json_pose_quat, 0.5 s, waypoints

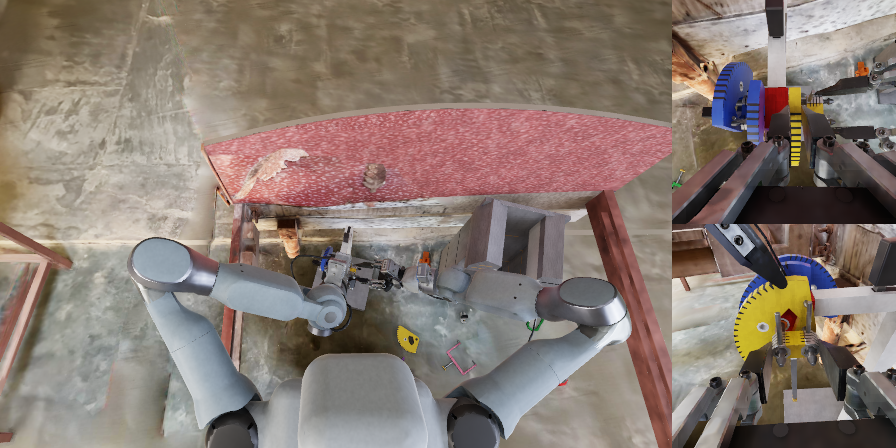R 405 -36 389, 25 89 -37, 96 -27 0, 40. L 403 -1 439, 56 -17 -81, -27 -96 2, 10. Camera 53 30 1549, 40 -1 -91, -1 -100 0
{"right": {"position": [0.405, -0.036, 0.389], "rotation": [0.340, -0.660, -0.502, -0.445], "gripper": 0.040}, "left": {"position": [0.403, -0.001, 0.439], "rotation": [0.050, 0.943, -0.125, 0.303], "gripper": 0.010}}

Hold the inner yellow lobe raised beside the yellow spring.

{"right": {"position": [0.405, -0.036, 0.390], "rotation": [0.341, -0.659, -0.502, -0.444], "gripper": 0.000}, "left": {"position": [0.414, -0.003, 0.443], "rotation": [0.051, 0.942, -0.122, 0.308], "gripper": 0.004}}
